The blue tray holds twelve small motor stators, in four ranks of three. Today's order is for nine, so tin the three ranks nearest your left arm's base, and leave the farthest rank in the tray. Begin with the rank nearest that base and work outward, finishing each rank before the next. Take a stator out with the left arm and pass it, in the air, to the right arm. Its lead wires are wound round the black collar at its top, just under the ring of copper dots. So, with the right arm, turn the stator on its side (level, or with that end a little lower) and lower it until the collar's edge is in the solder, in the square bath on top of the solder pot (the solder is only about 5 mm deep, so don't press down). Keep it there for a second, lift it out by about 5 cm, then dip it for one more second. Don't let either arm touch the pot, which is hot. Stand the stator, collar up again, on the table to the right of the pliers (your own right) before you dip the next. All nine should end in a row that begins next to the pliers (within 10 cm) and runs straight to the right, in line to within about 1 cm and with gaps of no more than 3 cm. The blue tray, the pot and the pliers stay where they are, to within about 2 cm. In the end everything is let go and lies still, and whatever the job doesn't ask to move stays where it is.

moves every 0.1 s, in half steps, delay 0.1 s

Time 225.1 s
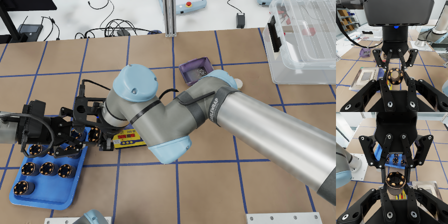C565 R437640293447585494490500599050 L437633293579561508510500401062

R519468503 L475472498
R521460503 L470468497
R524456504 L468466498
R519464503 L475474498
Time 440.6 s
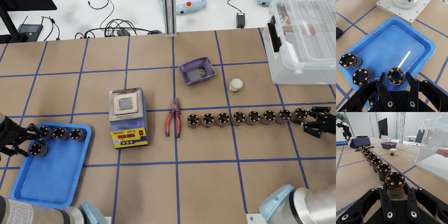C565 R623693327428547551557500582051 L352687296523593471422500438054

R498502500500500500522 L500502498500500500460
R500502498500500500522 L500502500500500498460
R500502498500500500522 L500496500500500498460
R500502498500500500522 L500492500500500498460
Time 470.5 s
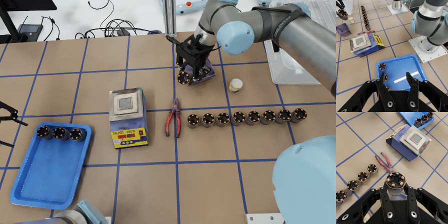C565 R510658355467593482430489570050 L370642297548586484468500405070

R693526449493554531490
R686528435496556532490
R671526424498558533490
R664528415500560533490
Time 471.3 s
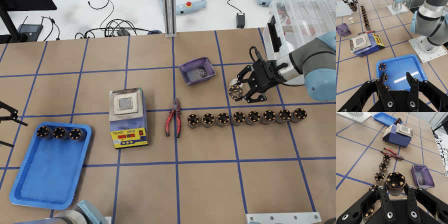C565 R554664339438578503476478594050 L370642297548586484468500405070

R542510461503522512490
R523506476501512506490
R511504487500506502490
R504502493
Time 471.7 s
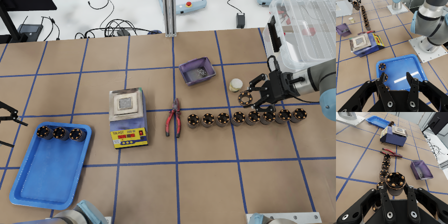C565 R561665334434574511488475596050 L370642297548586484468500405070

R501502496
hold
hold
R515504502499504502490
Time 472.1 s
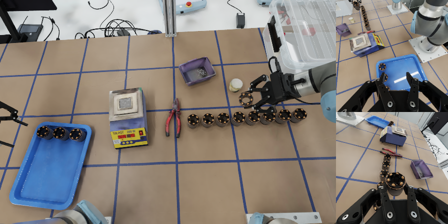C565 R561665333434574511489475596050 L370642297548586484468500405070

R560512510494516510490
R629522519488532519490
R701534522481552532490
R772542516478568543490
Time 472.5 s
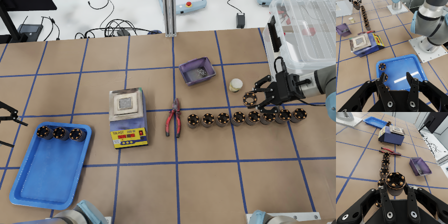C565 R568667334432572514496477597050 L370642297548586484468500405070

R729534510482558535490
R760536494484566541490
R776536476488572544490
R723528475490558535490
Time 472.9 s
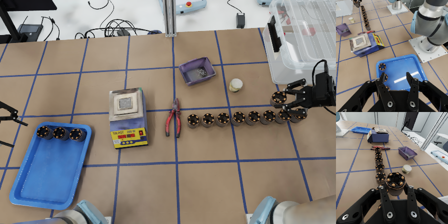C565 R597671335427562527524487596050 L370642297548586484468500405070

R731528460493562537490
R711524453496558534490
R678520455497548530490
R628514466499536521490
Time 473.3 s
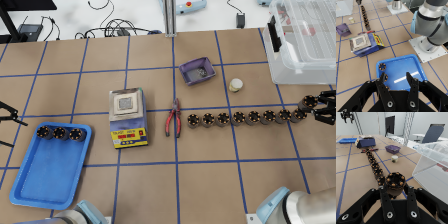C565 R628675331427551546552497585050 L370642297548586484468500405070

R579510478499522513490
R542506487500512508490
R521504495501506504490
R510502498
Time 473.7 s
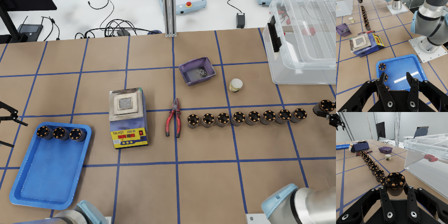C565 R637676328429547553560500580050 L370642297548586484468500405070

R504500501
hold
hold
hold
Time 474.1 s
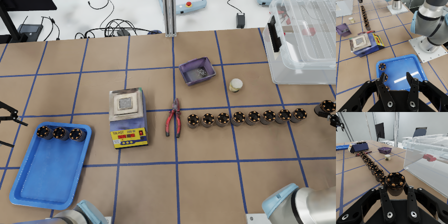C565 R638676328430547553560500580050 L370642297548586484468500405070

R500506500
R498512500
R498522500
R498532500
R498538499
R498542499
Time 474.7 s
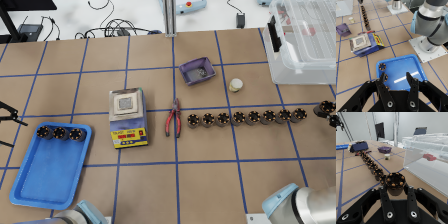C565 R638679328430547553560500580050 L370642297548586484468500405070

R496544499
R496544499
R496546499
R496546499
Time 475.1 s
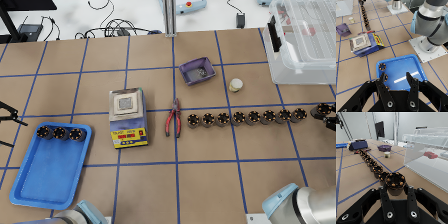C565 R638683328430547553560500580050 L370642297548586484468500405070

R496546499
R498546499
R498540499
R496536499
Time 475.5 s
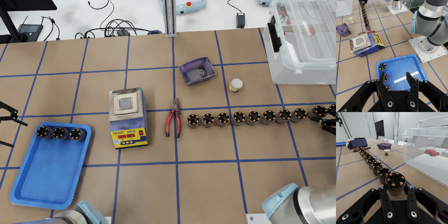C565 R638689328430547553560500580050 L370642297548586484468500405070

R496530499
R496524499
R496518501
R496512501
